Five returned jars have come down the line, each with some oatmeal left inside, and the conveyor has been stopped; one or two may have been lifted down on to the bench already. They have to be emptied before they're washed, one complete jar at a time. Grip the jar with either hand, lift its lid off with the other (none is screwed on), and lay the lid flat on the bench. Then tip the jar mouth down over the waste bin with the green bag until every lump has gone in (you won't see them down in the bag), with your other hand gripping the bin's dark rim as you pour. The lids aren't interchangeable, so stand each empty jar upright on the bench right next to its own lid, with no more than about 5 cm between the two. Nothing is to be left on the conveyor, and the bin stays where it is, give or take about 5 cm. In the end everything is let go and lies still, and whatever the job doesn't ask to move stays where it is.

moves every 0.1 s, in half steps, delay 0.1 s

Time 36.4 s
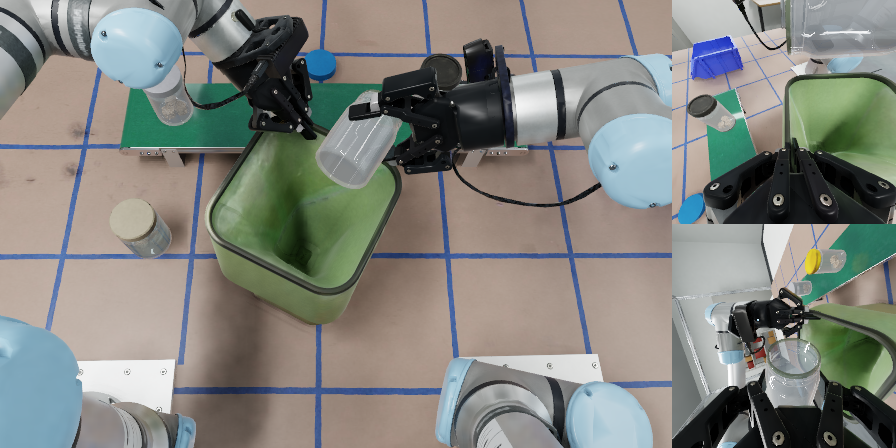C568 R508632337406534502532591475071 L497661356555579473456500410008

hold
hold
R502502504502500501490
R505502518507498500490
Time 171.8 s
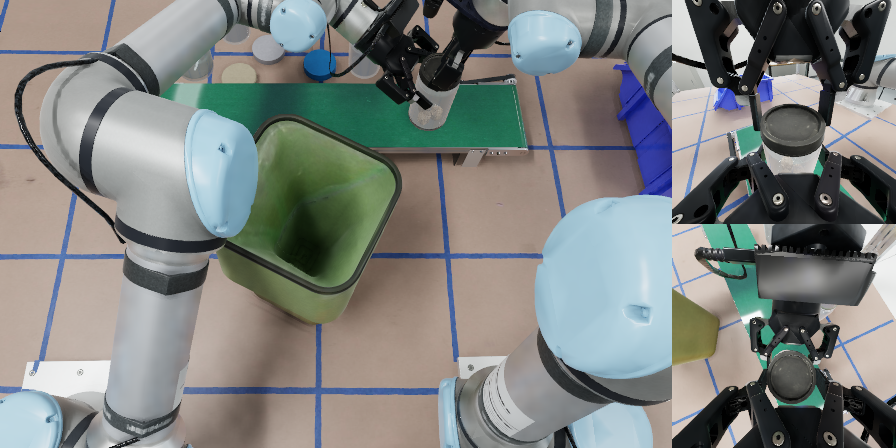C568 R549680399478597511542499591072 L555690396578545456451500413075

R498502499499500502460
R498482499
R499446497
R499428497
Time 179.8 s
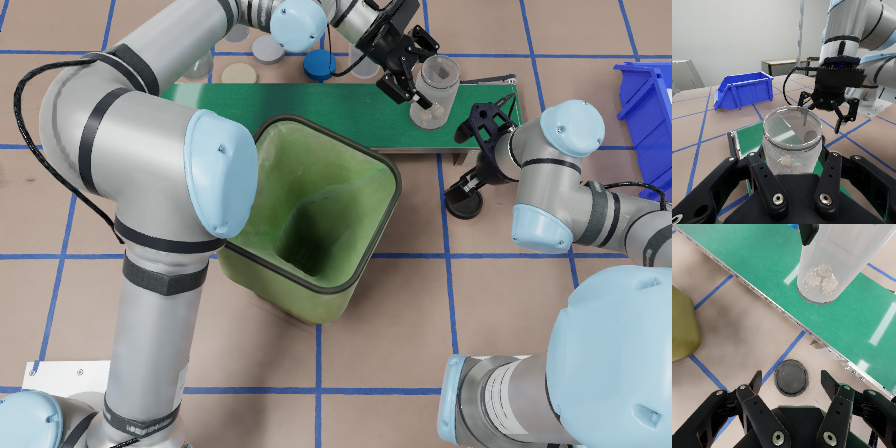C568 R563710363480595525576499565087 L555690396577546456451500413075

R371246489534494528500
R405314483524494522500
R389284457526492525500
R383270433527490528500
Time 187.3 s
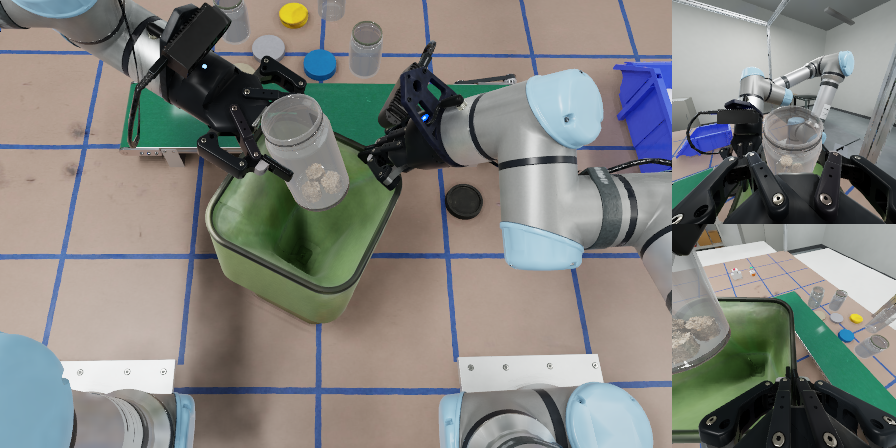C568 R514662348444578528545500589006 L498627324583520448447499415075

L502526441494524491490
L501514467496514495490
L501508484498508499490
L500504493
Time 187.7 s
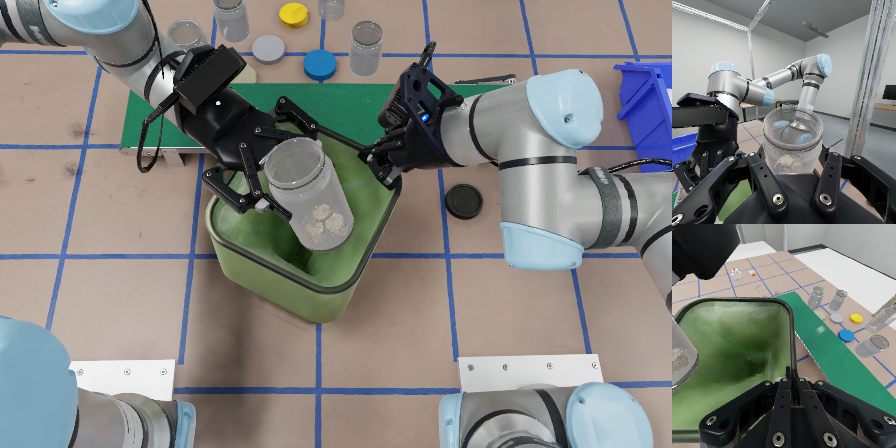C568 R514662348444578528545500589006 L499631315577514438437500422075

L501504496
hold
hold
hold
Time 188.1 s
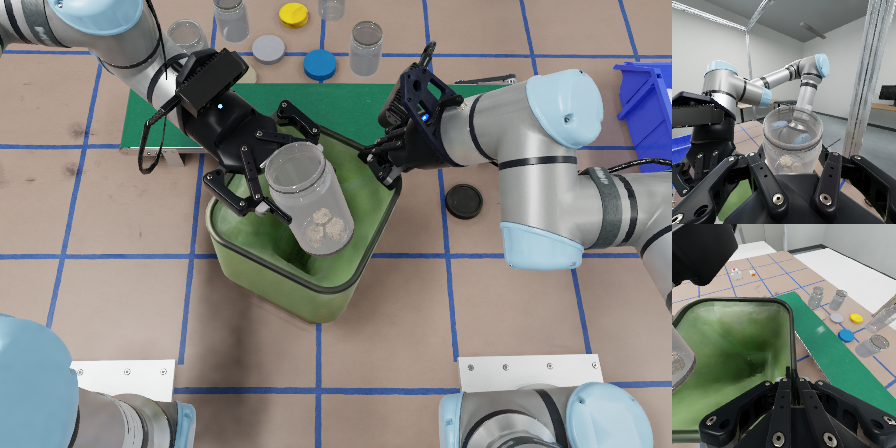C568 R514662348444578528545500589006 L499631314576514437436500423075

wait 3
L499498502466492528490
L499498502434486554490
L499498502403480581490
L499498502381476598490
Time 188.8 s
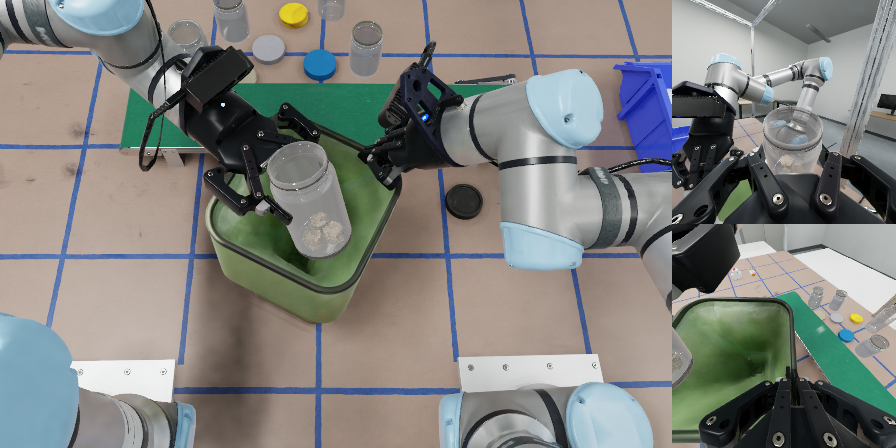C568 R514662348444578528545500589006 L499631314576514437438485423075

L500500500370476607490
L500500500365474611490
L500500500363474614490
L500500500359474616490
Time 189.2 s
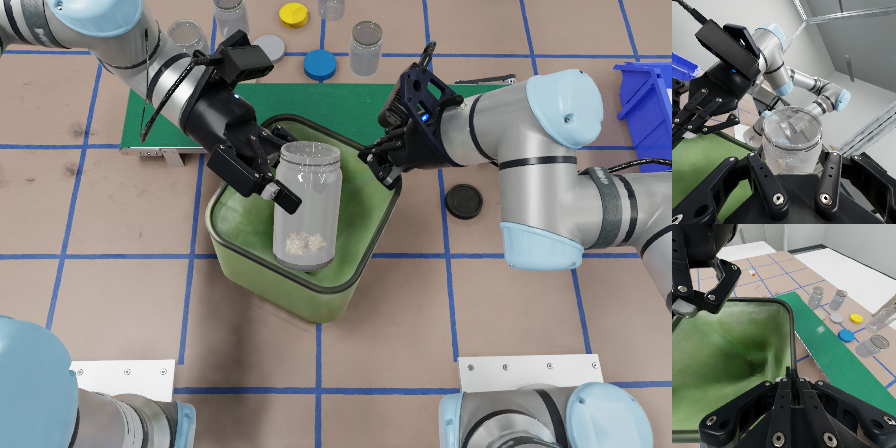C568 R514662348444578528545500589006 L499631315576514437464428440075

L500500500356474619490
L499500497352474622490
L499500497350472625490
L501500498346472627490
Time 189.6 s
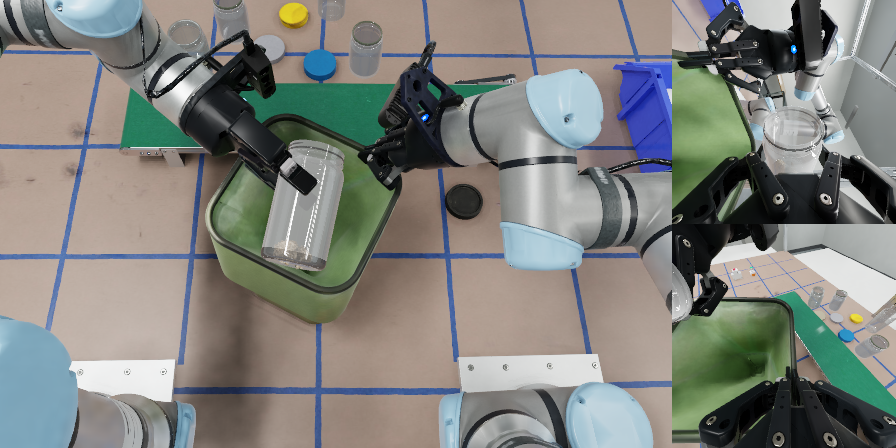C568 R514662348444578528545500589006 L499631315576514437506401486075

L501500498345472629490
L500498500341472631490
L500498500339470634490
L500498500336470635490
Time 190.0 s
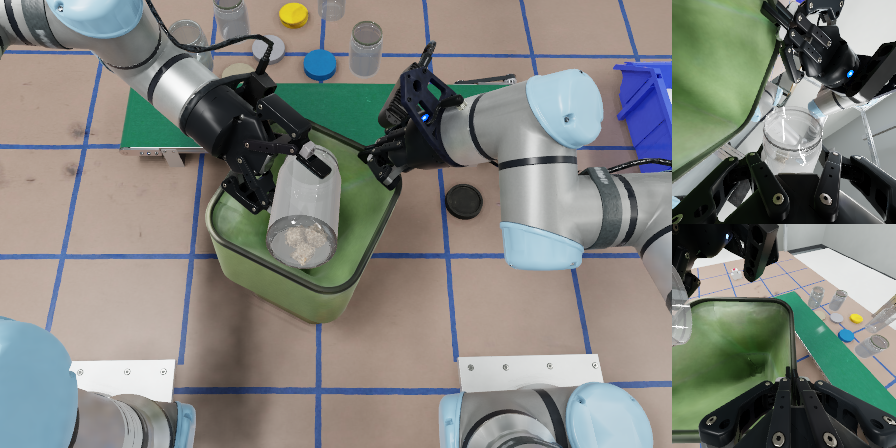C568 R514662348444578528545500589006 L499631314576514437546420539075

L500498500368476610490
L500500500397482585490
L500500500430488559490
L500500500459492535490
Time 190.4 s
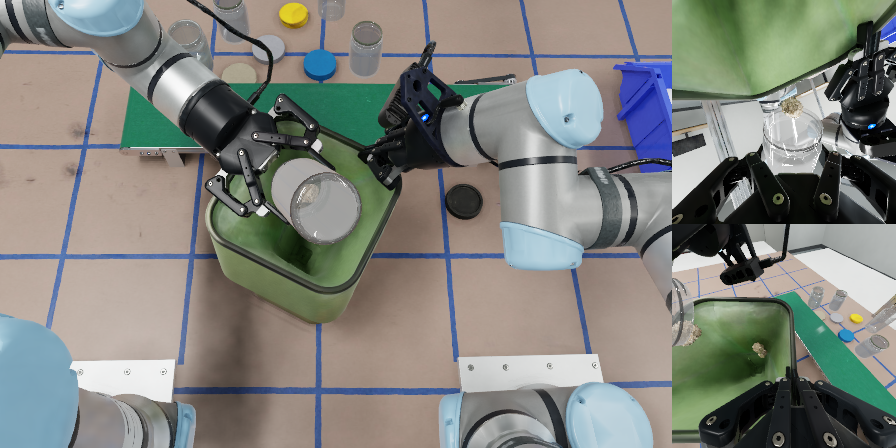C568 R514662348444578528545500589006 L499631315576514437564474572075

L500500500479496517490
L498500499490498508490
L498500499
L498500499
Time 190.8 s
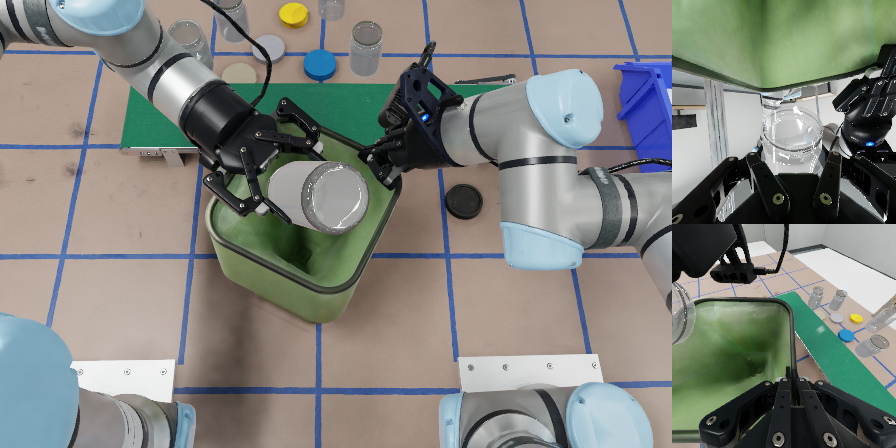C568 R514662348444578528545500589006 L499631315576514437565491576075

L500500500
hold
hold
hold
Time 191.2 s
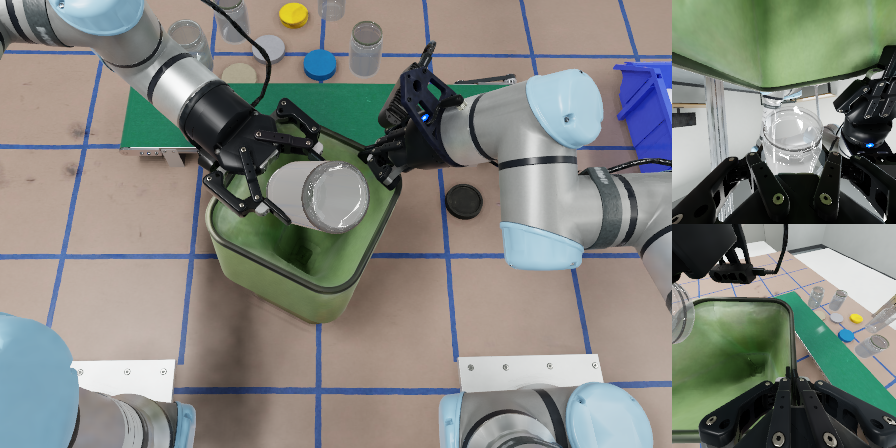C568 R514662348444578528545500589006 L499631314576514437564492576075

hold
hold
hold
L501498506507502497490
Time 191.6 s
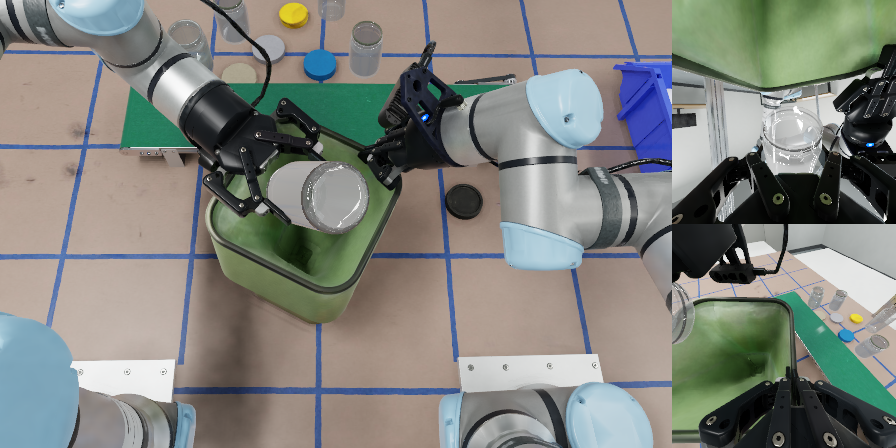C568 R514662348445578528545500589006 L499631314576514437564492576075

L498494513513502492490
L498492523524504487490
L497488532533506481490
L496484544542510475490
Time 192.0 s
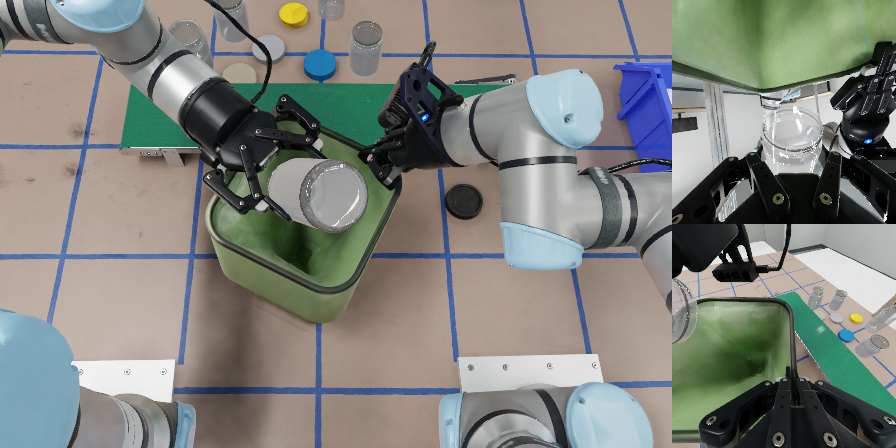C568 R514662348445578528545500589006 L499631316576514437565486575075

L495482553549512471490
L495478560557514467490
L494476569565516462490
L492474575573520458490
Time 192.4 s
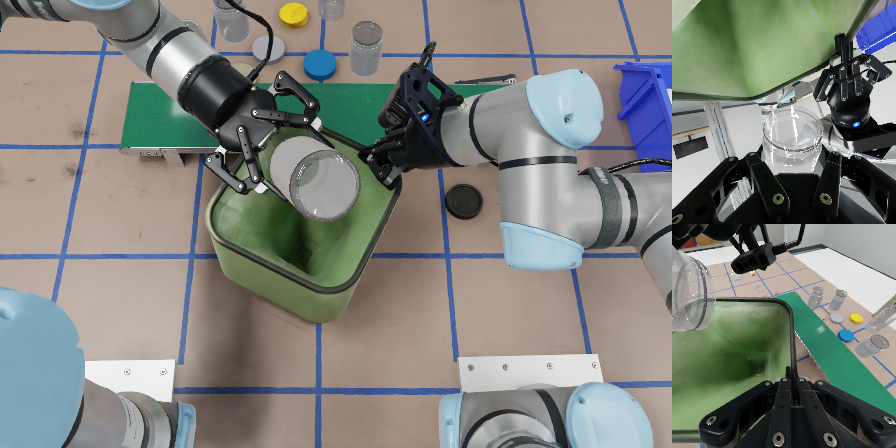C568 R514662348445578528545500589006 L499629321575518437565465567075

L491474579578522454490
L490472585583526450490
L490472588587528448490
L489472592590530448490
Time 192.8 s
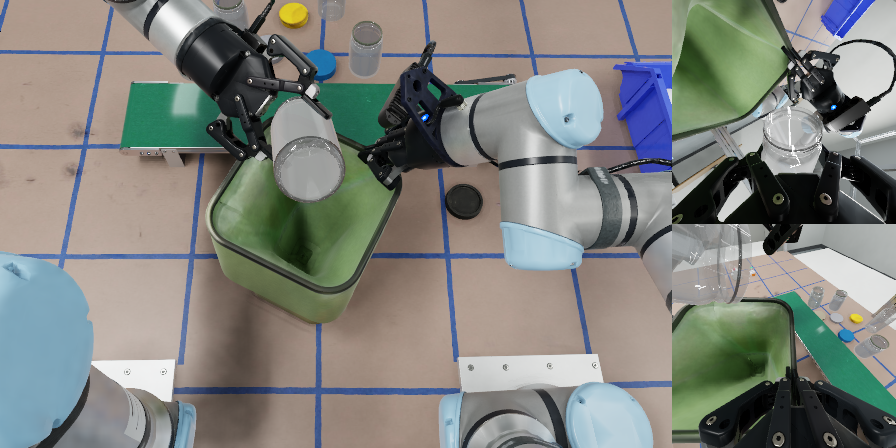C568 R514662348445578528545500589006 L498626331574524437560435546075

L488472594593532447490
L487472596593534447490
L487472596595536447490
L487472596594538448490
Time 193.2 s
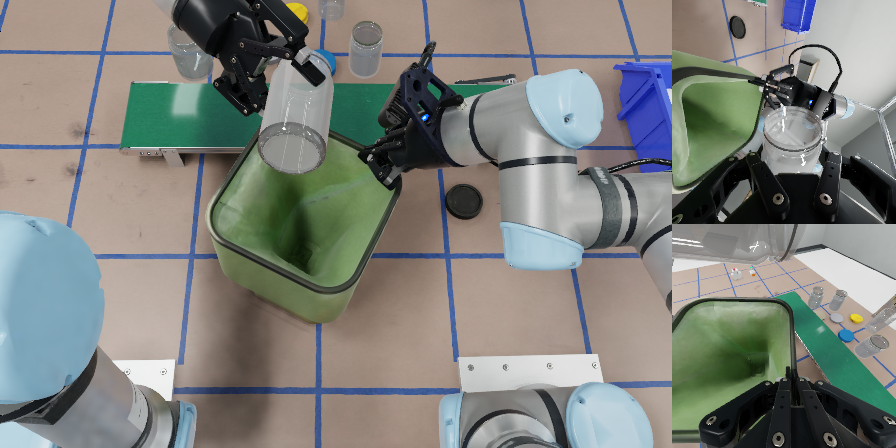C568 R514662348445578528545500589006 L496623342572532438547412509075

L487472596594540448490
L487474593591542449490
L486474590589542452490
L487476586585542454490
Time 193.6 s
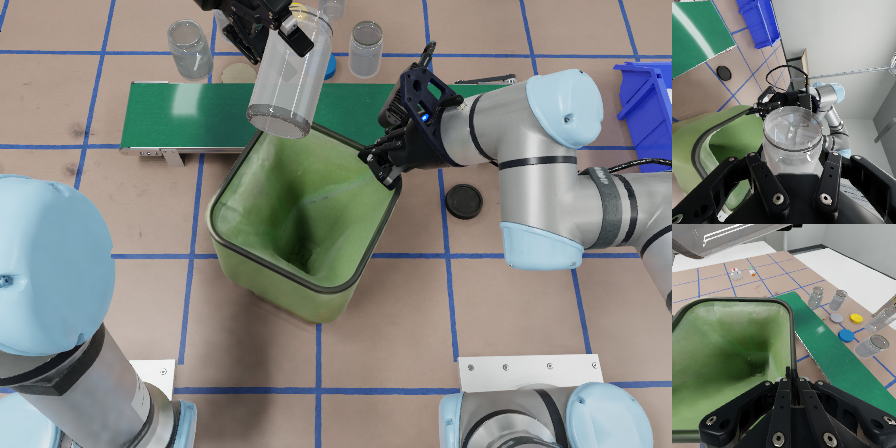C568 R514662348445578528545500589006 L495619353570540441525409468075

L487478581583542458490
L488478577578540461490
L487480571573538465490
L489482565566536468490
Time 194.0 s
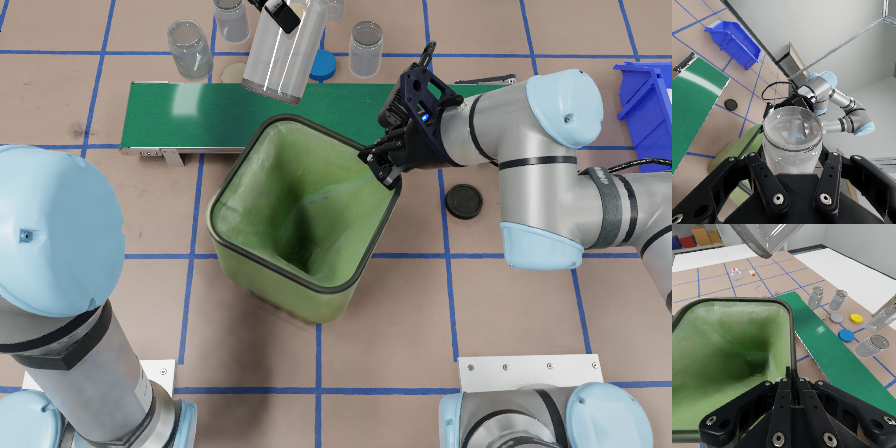C568 R514662348445578528545500589006 L493617363568547444500423436075

L489484558558534472490
L491486552552530475490
L492488543544526479490
L493490534535520485490
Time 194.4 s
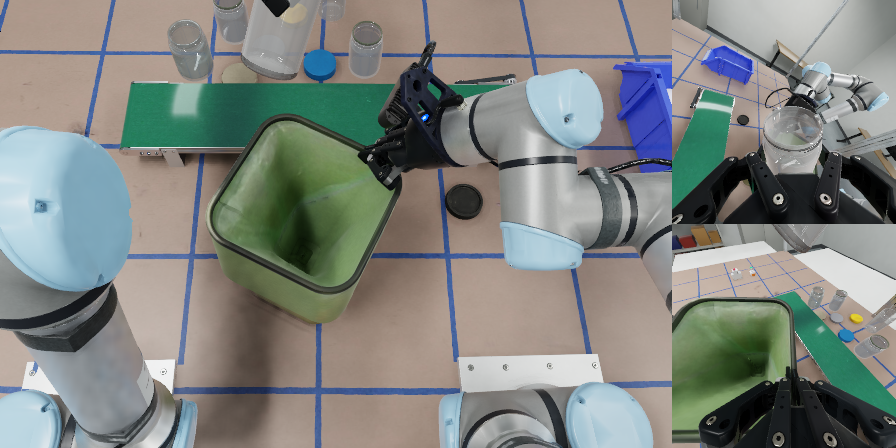C568 R514662348445578528545500589006 L492615370566553447482443420075

L495494525525514488490
L496496517516508494490
L498498510509504497490
L498498506
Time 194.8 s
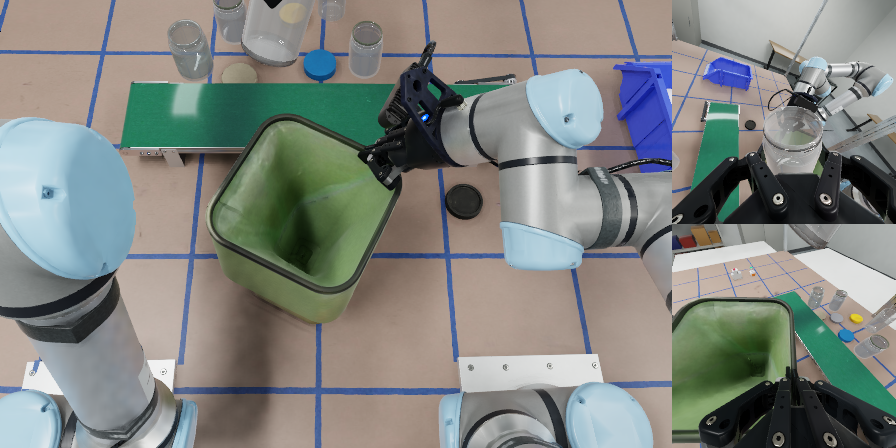C568 R514662348445578528545500589006 L492614373566555449473454415075

hold
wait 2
L508512503501504498490
L533548508505516493490
L571604513509532487490
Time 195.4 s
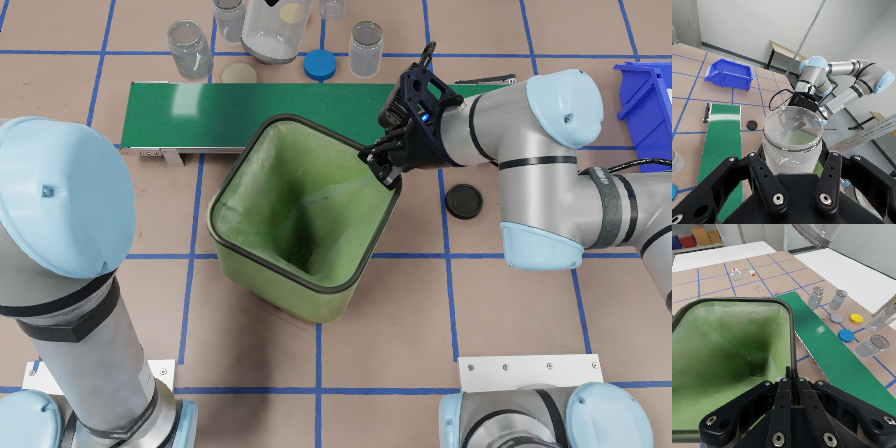C568 R514662348445578528545500589006 L492614374566556449472456415075

L620670510515550479490
L664738499519568469490
L641704493517558473490
L667746470517566465490
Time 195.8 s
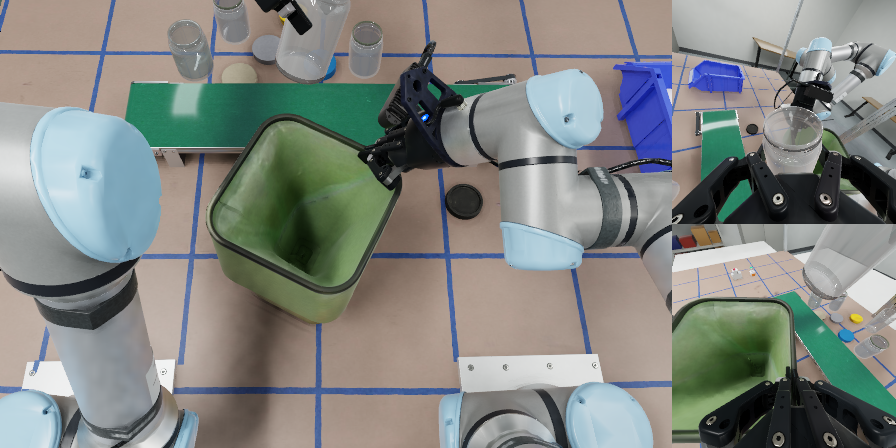C568 R514662348445578528545500589006 L503631376560554441454463419075

L624684469511550474490
L649730443513560468490
L613676449509544477490
L637722422509556470490
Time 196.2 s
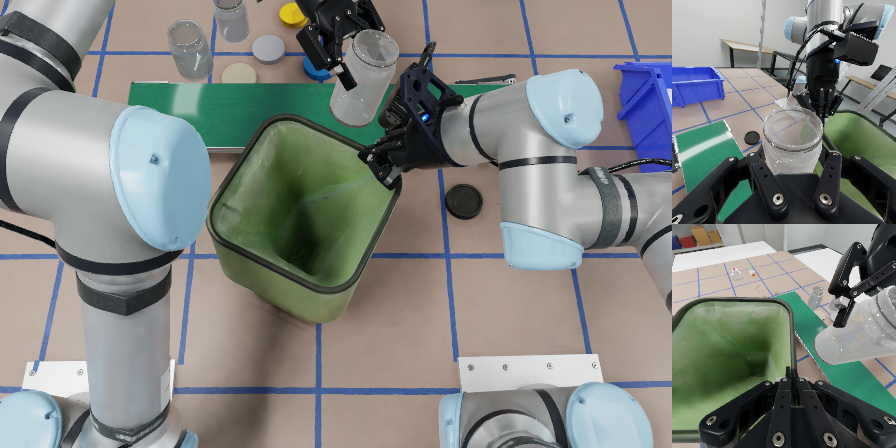C568 R514662348445578528545500589006 L521657373551551431432475431075

L604670434507542476490
L618708407506550470490
L620722386506554467490
L596680404504542473490
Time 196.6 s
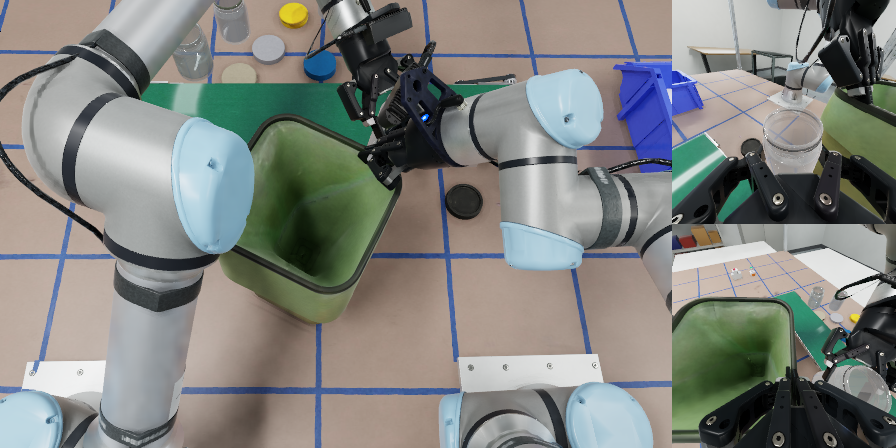C568 R514662348445578528545500589006 L535680365542549424417486446075

L588674398504542473490
L565636416502532480490
L545596439502522487490
L527560458501514491490
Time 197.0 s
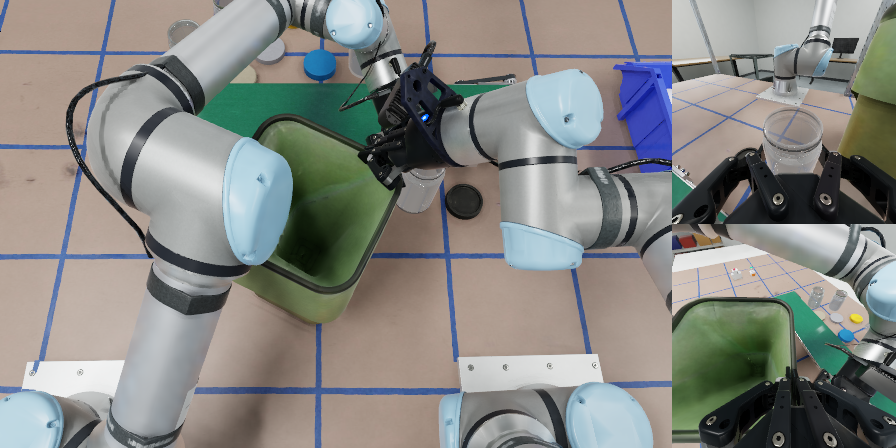C568 R514662348445578528545500589006 L546701354534546418408497461075

L515534474501508496490
L507518486
L504510491
L502506494
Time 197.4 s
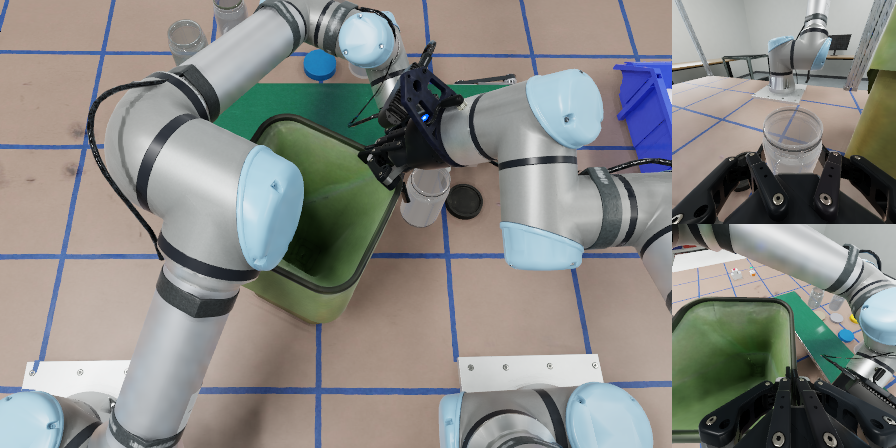C568 R514662348445578528545500589006 L548706350531546417406500465075

L502502494
L501500496
hold
hold
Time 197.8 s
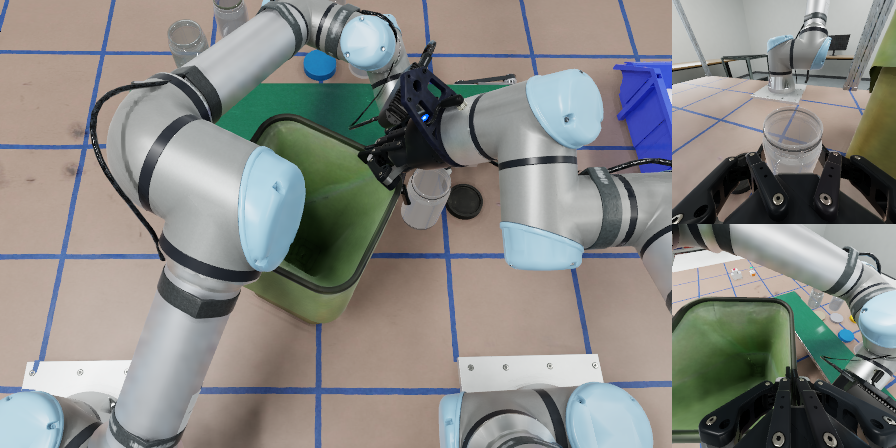C568 R514662348445578528545500589006 L549707350531546417406500465075

hold
hold
R500500500500500500540 L499498502500500500514
R500500500500500500540 L498496503500500500513
R500498500500500500540 L499496504500500500513
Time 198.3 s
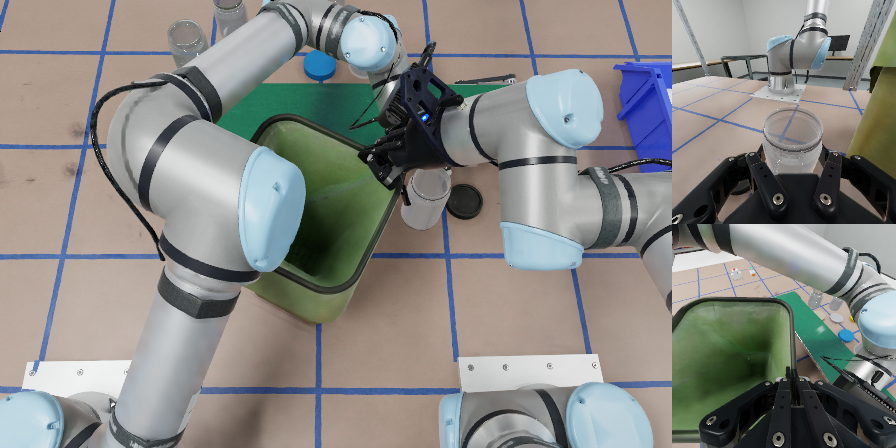C568 R514662348445578528545500589006 L549707349531545416406500465075

R500496500500500500540 L498494506500500500513
R503488499500500500540 L496486512500500500511
R506478499500500500540 L495478518
R507470497500500500540 L491472523
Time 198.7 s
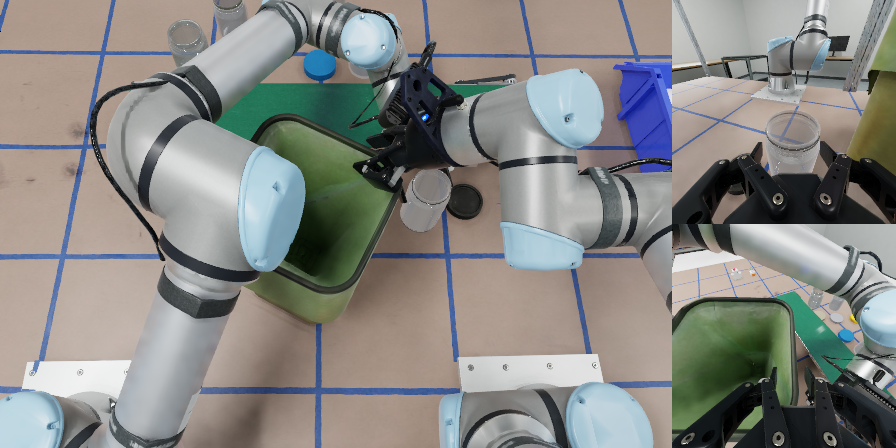C568 R514662348445579528545500589045 L548706350531545416406500465088

R509464497500500500540 L489468526
R509460497500500500537 L488466528
R509458497500500500524 L489464529
R507466497500500500508 L491472523
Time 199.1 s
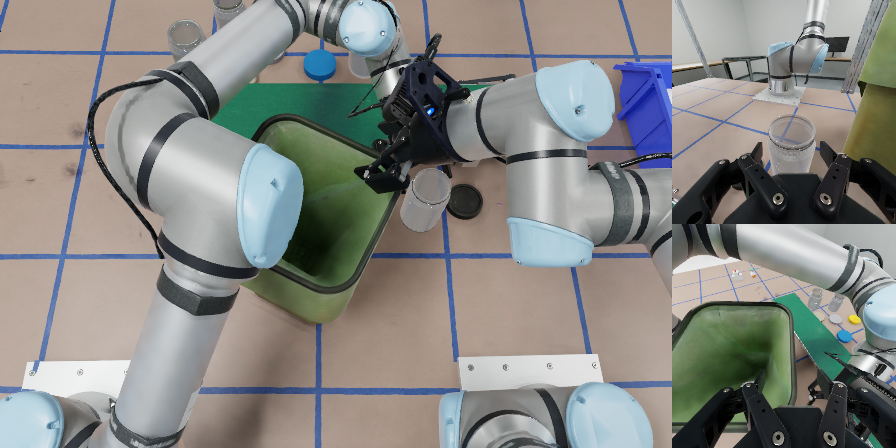C568 R515658347445579527545500589082 L547702353531545416406500465088

R507466497 L491472523
R508466496 L490470525
R508464496 L489468526
R509460497 L489466529
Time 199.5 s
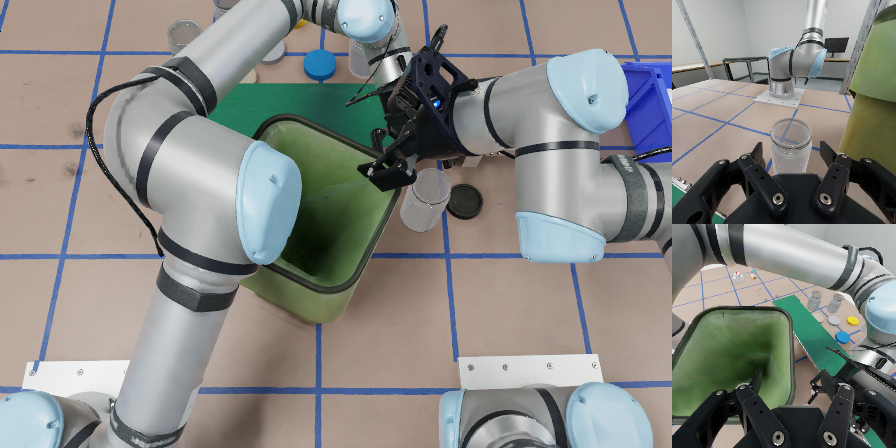C568 R516654347445579527545500589087 L546698355531545416406500465088

R509460497 L489464529
R509458497 L489464529
R508466496 L490472525
R507476497 L493480517
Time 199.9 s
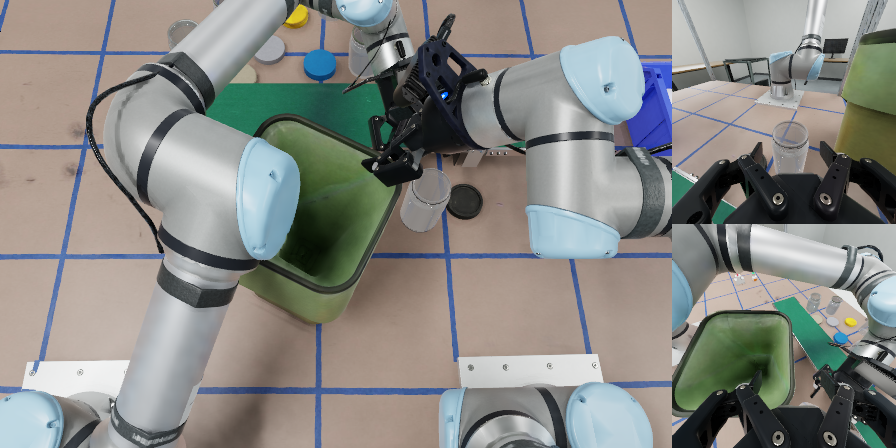C568 R517649346445579527545500589087 L545693359531545416406500465088

R504484498 L495490511
R503490499 L497496508
R502494501 L499500504
L498502503
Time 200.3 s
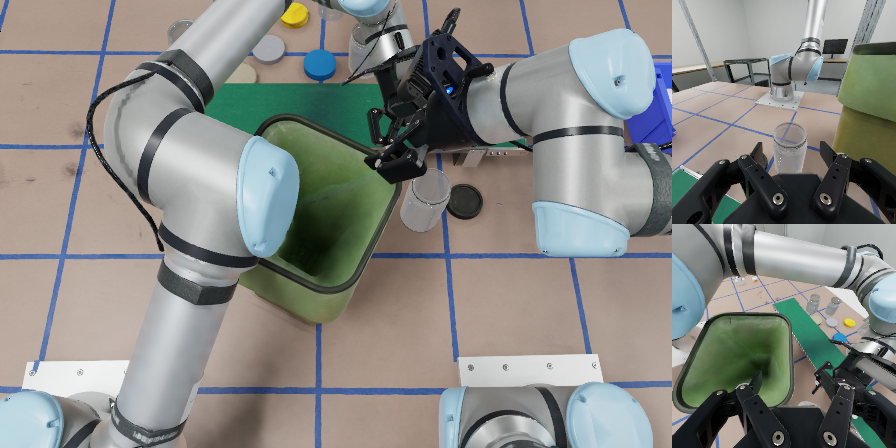C568 R518647346445579527545500589087 L545691360531545416406500465088

hold
hold
hold
hold
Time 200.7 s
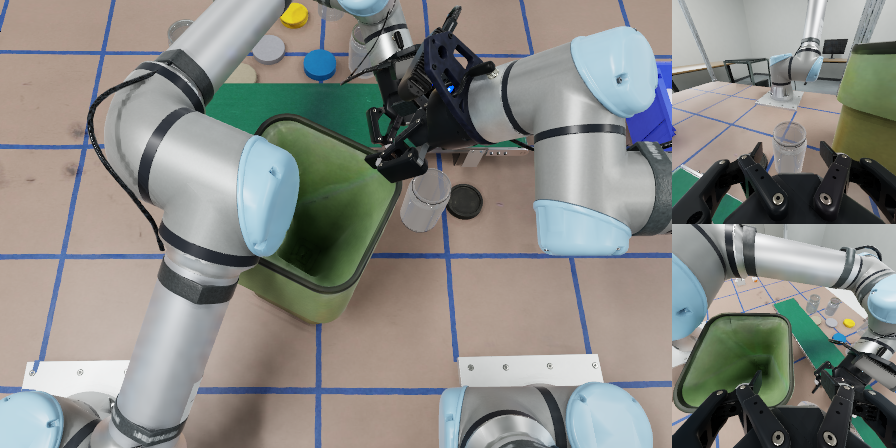C568 R518647346445579527545500589087 L544691361531545416406500465088

hold
hold
hold
hold
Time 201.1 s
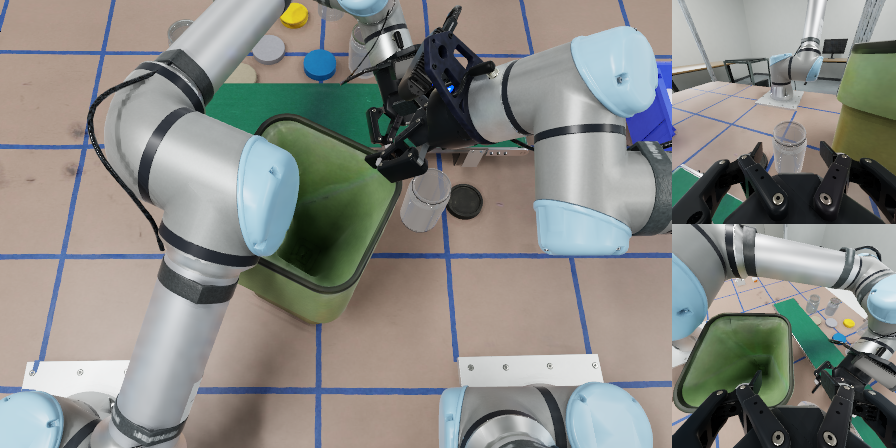C568 R518647346445579528545500589087 L544691361531545416406500465088

hold
hold
hold
hold
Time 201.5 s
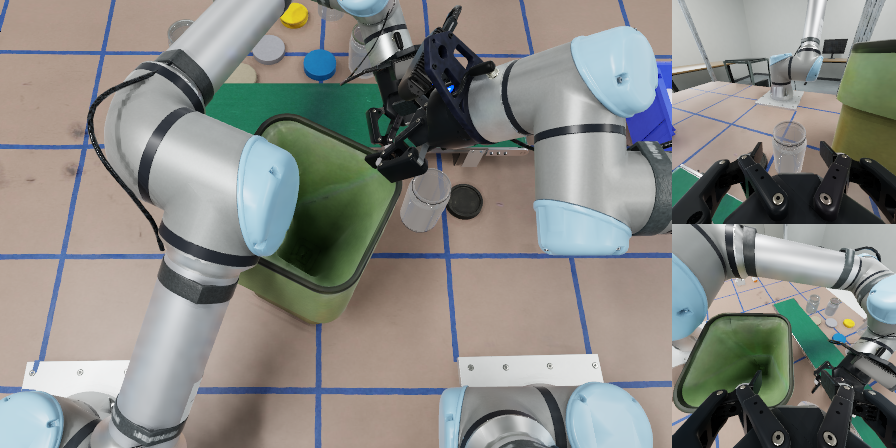C568 R518647346445579528545500589087 L544692361531545416406500465088

hold
hold
hold
hold
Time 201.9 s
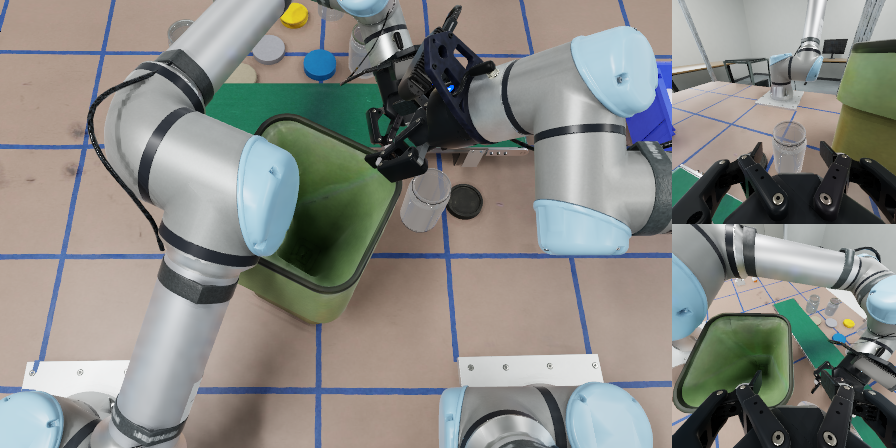C568 R518647346445578528545500589087 L544692361531545416406500465088

done
